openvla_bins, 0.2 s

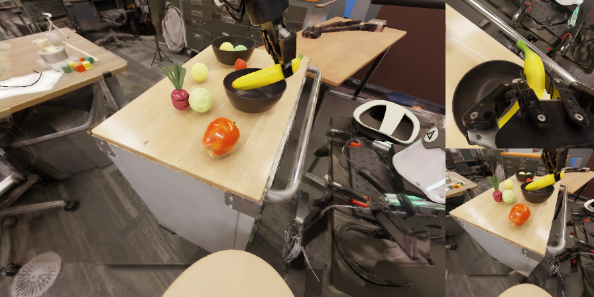R 143 -184 421, 45 64 63, 17 63 -76, 31. Camera 310, -1 -67 -75

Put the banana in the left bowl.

128 128 128 127 128 129 0
